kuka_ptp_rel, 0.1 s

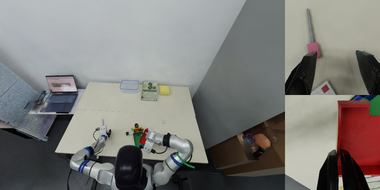R joints -144 -67 124 -41 20 9 62, 215 -112 171, 18 -10 -98, 43 90 -2, 2. L joints -43 85 -75 -11 -98 -8 30, 331 271 46, 79 10 -61, 9 -100 -4, 50. Camera -48 -63 1021, 62 3 -79, 2 -100 -2

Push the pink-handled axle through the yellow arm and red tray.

R: PTP_REL {A1 1.25, A2 1.03, A3 -0.50, A4 1.19, A5 -2.30, A6 -3.17, A7 -1.25}
R: GRIP(0.0)
L: PTP_REL {A1 1.47, A2 -0.22, A3 -0.14, A4 0.19, A5 -0.02, A6 -2.41, A7 0.53}
L: GRIP(49.7)
